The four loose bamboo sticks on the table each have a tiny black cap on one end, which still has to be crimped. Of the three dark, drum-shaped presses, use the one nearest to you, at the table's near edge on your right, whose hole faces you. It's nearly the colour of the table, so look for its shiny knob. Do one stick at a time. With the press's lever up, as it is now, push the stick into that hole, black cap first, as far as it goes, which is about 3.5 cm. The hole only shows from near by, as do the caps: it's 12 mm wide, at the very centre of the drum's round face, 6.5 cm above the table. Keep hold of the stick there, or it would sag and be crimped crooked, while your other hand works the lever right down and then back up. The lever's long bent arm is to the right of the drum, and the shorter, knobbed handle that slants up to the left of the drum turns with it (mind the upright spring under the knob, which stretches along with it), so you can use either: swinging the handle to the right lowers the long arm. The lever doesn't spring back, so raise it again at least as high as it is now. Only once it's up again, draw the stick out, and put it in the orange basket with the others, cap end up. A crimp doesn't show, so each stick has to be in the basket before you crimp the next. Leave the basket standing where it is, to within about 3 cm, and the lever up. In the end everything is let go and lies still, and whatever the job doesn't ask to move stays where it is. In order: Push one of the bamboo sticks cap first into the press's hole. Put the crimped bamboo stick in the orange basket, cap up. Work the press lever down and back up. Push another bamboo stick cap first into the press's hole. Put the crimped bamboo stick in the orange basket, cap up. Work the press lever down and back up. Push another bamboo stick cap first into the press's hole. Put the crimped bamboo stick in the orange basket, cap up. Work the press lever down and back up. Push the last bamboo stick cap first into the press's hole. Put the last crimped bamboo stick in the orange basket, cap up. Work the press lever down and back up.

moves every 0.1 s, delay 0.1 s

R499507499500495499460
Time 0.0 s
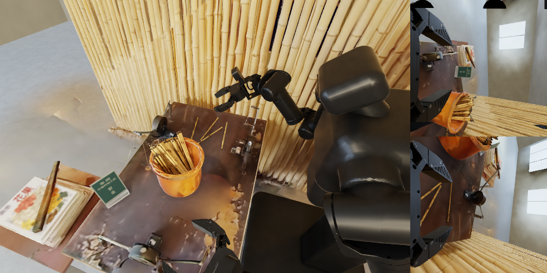C545 R507662464418556507506497600108e621658420 L481637291420528553555499584108e609651252

R499513498499490498460
R501522500500486497460
R501526500500484497460
R502531499500483496460
R502532498501483496465
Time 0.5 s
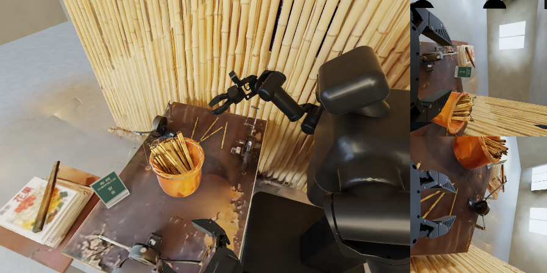C545 R506670461420558487483498598057e625655426 L481637291420528553555499584108e609651252

R501532496502483495478
R500533494502483495491e502487525
R499529494503485495500
R500528494504486494500
R499523492504487493500
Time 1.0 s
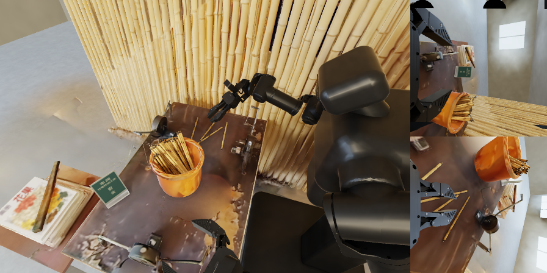C545 R506685458431565468455496589029e627650437 L481637291420528553555499584108e609651252

R499520493505489492500
R499511496503494495500
R499509496503494495500
R500510495504493493500
R499507497504495495500
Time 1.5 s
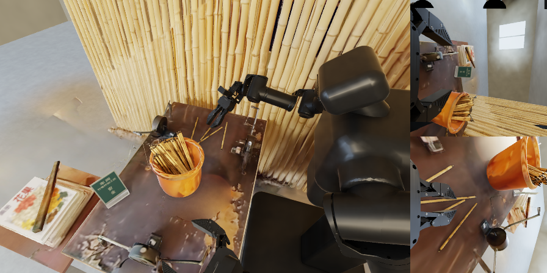C545 R506693455444574463441497581029e622646443 L481637291420528553555499584108e609651252

R500506497503496495500
R502507497504495493500
R501505498504495494500
R501504498504496494500
R502506497504496492500
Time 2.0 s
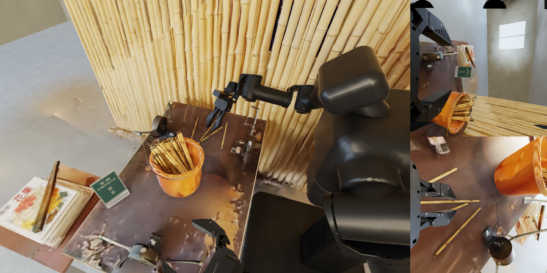C545 R506696453455582463434498576029e618642448 L481637291420528553555499584108e609651252

R500503498503497495500
R499502499502498497500
R501504500502498497500
R501503500
hold
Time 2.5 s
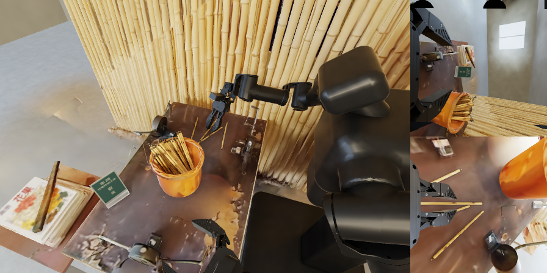C545 R507698452463586465431500572029e614640450 L481637291420528553555499584108e609651252

hold
hold
R500503499500500499492
R499505497500500499492
R499504497500500500494
R499505497
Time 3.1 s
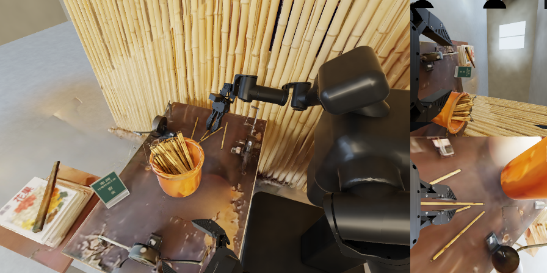C545 R507699452464587465431500572023e613640450 L481637291420528553555499584108e609651252

R499506497
R499505498
R500506498
R500507499
R500506498
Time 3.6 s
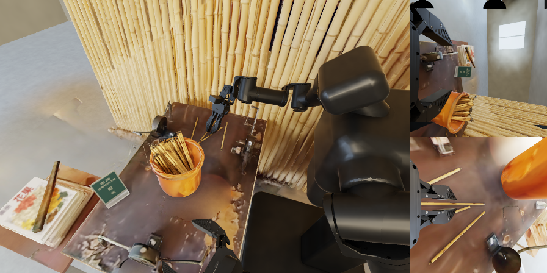C545 R506701451464587465431500572022e613641449 L481637291420528553555499584108e609651252

R499506498
R499507499
R500505499
R500503499
R499504499
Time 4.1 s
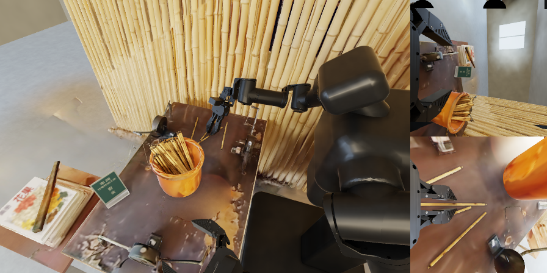C545 R507704451464587465431500572022e613642448 L481637291420528553555499584108e609651252

R499505499
R499505499
R499504500
R499504500
R499504499
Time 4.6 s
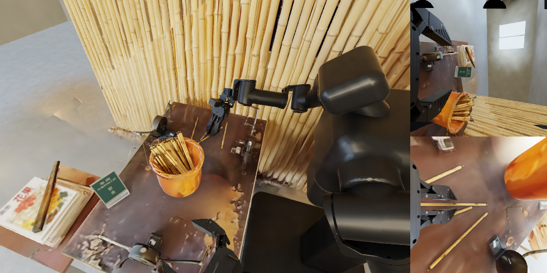C545 R506706451464587465431500572022e613642448 L481637291420528553555499584108e609651252

R500500500
R500500500
hold
hold
R500500500500500500478 L496502509498500502460
R500500500500500500478 L492504517496499505460
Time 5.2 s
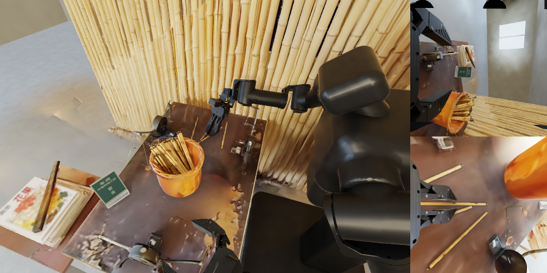C545 R506706451464586465431500572019e613642448 L480637291419528552554500584106e609651252

R500500500500500500486 L493506530495499507460
R500500500500500500493 L494508536495498508460e505491488
R500494500500500500493 L499507541495497509460e506488485
R500488500500500500493 L503510541495497508466
R500484496502501505493 L508508543498497509477
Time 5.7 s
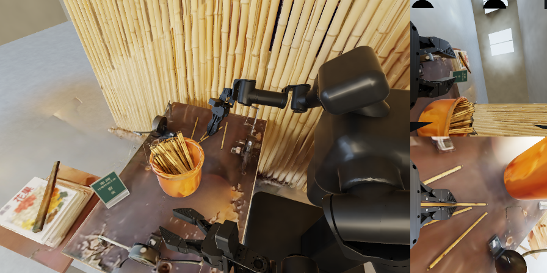C545 R506705451464587465431500572008e614642448 L475639304412520543546518587046e610648249

R501483491503502510493 L509506541499496510490
R505487486503503512493 L513508540501496508500e500497496
R506490484503503513493 L516507540503497508500e497499495
R507490484502503514493 L519508539505499508500
R508490484501503514493 L519509537507500507500
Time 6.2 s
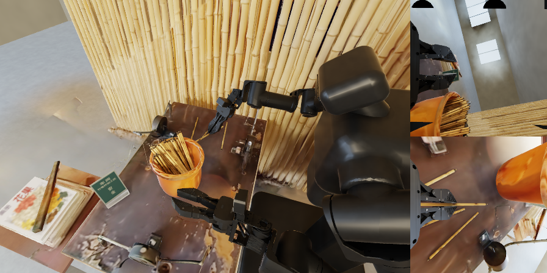C545 R507697446447580472435483574008e626645443 L480640322406503535534526590031e611648249

R509490485500504514493 L518508535510501506500
R509489485499503514493 L518508534511502506500e492508507
R510489486498503514493 L518509533513504504500e487508504
R510488488498504514493 L519509535514507504500
R511487488496503514493 L518509534516509502500
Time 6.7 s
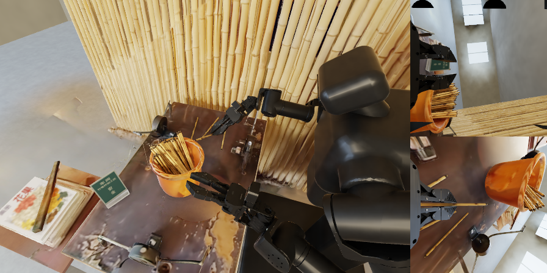C545 R510691438427563474446468578008e642649430 L489642338408484536535512593031e609652254

R512486488495503513493 L517510532516510501500
R512486492494503512493 L516509531516511500500e480511509
R512484491493503512493 L514510531515512498500e477511508
R513484494491503511493 L513508532514513497500
R513484493489502510493 L513507532514513496500
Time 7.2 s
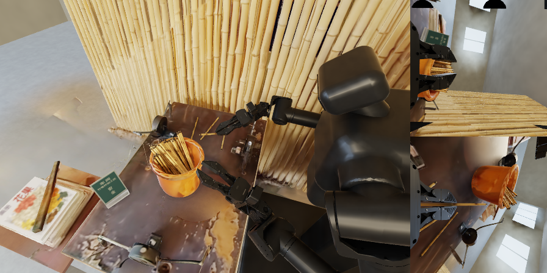C545 R515683432414542472456466583008e653649418 L497646354416472547552486584031e601657260

R512482496488502508493e514493495 L513507531513514494500
R512481496488502506493e514491500 L513507532512514493500e481507507
R511482497488501503493 L513505532511514492500e481505505
R509481497487501502493 L514504534509515491500
R508481497486502501493 L514503534507515489500
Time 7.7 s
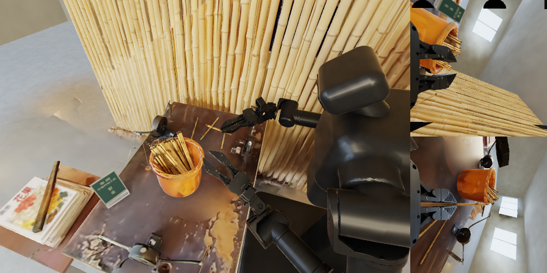C545 R521674429409525466461482590008e659646414 L503649369425470559566461564031e593661265

R507481497486502499493e512490505 L513502535506515488500
R505482496487502497493e513487510 L514499535504514488500
R505484495488502495493 L514499535503514487500
R504484494489503494493 L514497533501513486500
R502484494490504493493 L513496533498512486500
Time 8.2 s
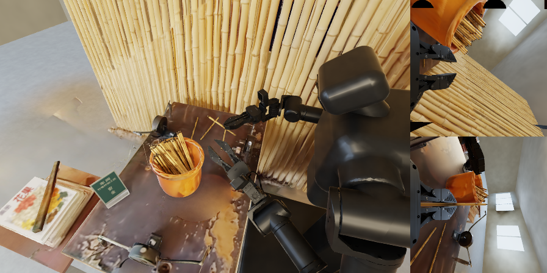C545 R524666426409521464465508593008e663642415 L509652387436482575567440543031e589662266

R501485492491505492493 L512493530497510488500
R501487492492505492493e506493506 L511492527496509489500
R501489492494504493493e504494507 L510494524495508490500e482502505
R502493492496503493493 L508493521496506492500
R501494496498502496493 L505494513498503496500
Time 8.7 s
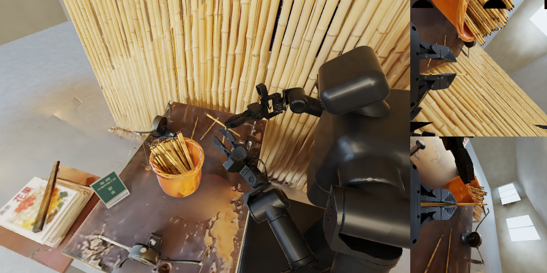C545 R524661422410530467475527593008e666640416 L514651401447501585558428538031e582663268

R500494497498503497493 L504495511498503496500
R500496496498504496493 L505498512496503494500e486501505
R500495496499502498493e500498505 L502494508498502497500
R500496498499501498493e501497507 L503495508499502498500
R501498498499502497493 L503500508498502497500
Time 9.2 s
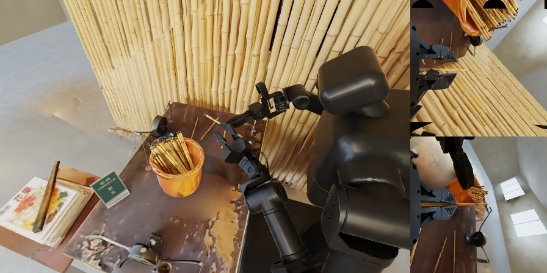C545 R525659419411534470481532593008e665640417 L515650406451509587554425539031e577663271

R501497498499502498493 L503497507498502498500
R500497498499502498493 L502497506498501498500
R501498499499502497493 L501497507499501498500
R500497499e500497506 L501497506e487499502
R500497500500501499493e501496506 L499499505499501499500e485499501
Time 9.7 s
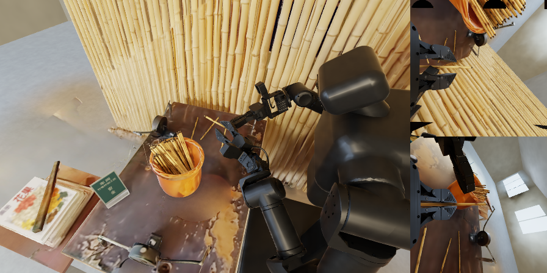C545 R526659418412538471485535592008e665640418 L516649409453514587552424540031e575664273

R501499498499501498493 L500501506
R501499499 L500499504
R500498501
R500499501
R499499501
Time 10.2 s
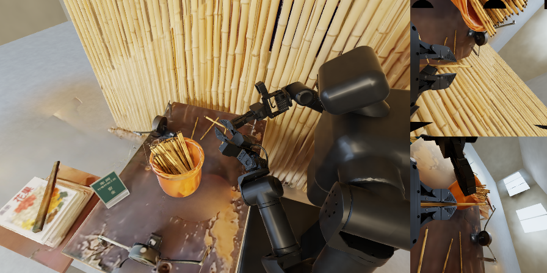C545 R526659417413540471486536592008e665640419 L516649411454515588552424540031e571664274

R499498501
R499498501
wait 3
L496502506
L493504513
L491505517
L490506518
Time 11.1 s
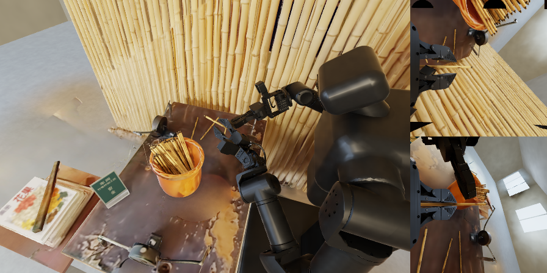C545 R526659417413540472486536592008e665640419 L514650414454515588551424540031e570664277

L491505515e485498513
Re503496505 L493504512e484498509
Re503495505 L497502507499500501469
L499501503499500500469
L500499500500500500477
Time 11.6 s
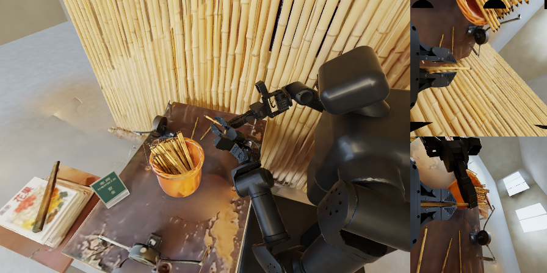C545 R526658417413540472487536592008e665639420 L511652420454516588552424540015e565663282

L499500499500499500492e489497497
R500500499500500500523 L499500499500499500492e487497496
R501500500500500500523 L499500500500500501492
R509497502500500500519
R517492505500500500508
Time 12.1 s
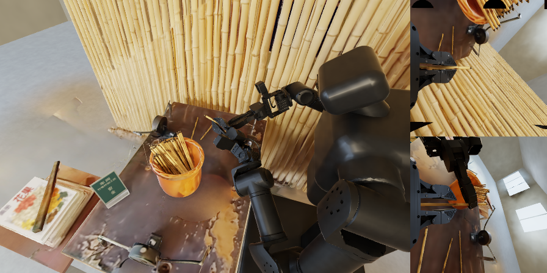C545 R526658417413540472486536592025e666638420 L511652420454516588552425540008e562663282

R525497511506498499500e525474497
R530504514512496499500e529466498 Le488497497
R533513514516493498500 Le487496497
R533516512518493497500
R533518512518493497500 L509496497501502497492
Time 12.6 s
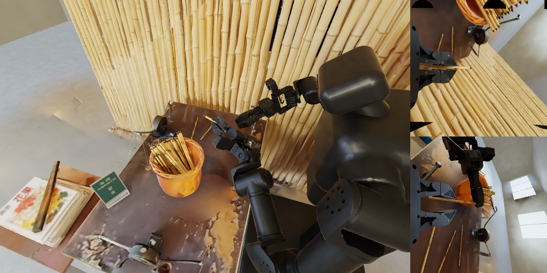C545 R539659423415545473479519596030e677625418 L511652420454515587552425541008e560662281

R533518510517493497500 L516492494502503495492
R533521511518495496500 L522486491503503493492
R532521510518495496500 L527483490503504492492
R531522507517495496500 L529481490503506492492
R531523508517495496500 L529483489502507493492
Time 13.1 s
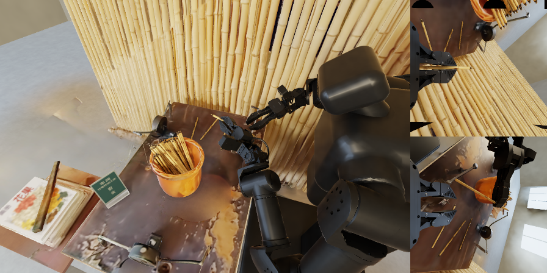C545 R554668429419556481468487594030e686609413 L521647417461517591546418534008e562662276

R529522507518496495500e508470495 L529485487501507494492
R528522507518498495500e507471497 L530486486501508494492
R526521503518497495500 L530489485500510495492
R525521503518498495500 L529493483500511497492
R521519503517499495500 L527498481500511499492
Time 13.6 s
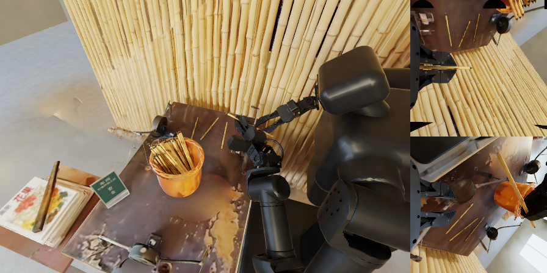C545 R567678433424565497461458582030e690597410 L537640411478518596542413526008e562660268

R519517502517499495500 L527503480500512499492
R516514502518500495500e501488500 L527509480500512499492e499489472
R513513501518501494500e501492502 L525513480501511500492e502489473
R509510498517500494500 L523518482501509499492
R506506499516500494500 L522522484500509499492
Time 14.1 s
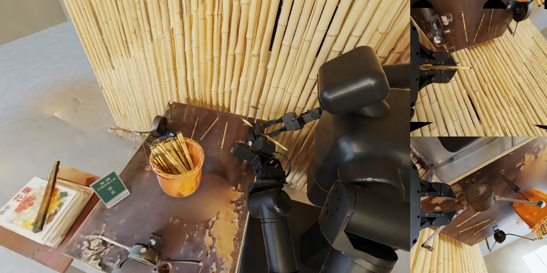C545 R575686436431569521455436562030e691592408 L552643402499516599547413515008e561655254

R503503501517500494500 L522526486501508499492
R500500501517500494500 L520529488501507498492
R499498501516499494500 L520532491500505496492
R498496503516499494500 L519532493501504496492
R498495505517499494500 L519533496501502495492
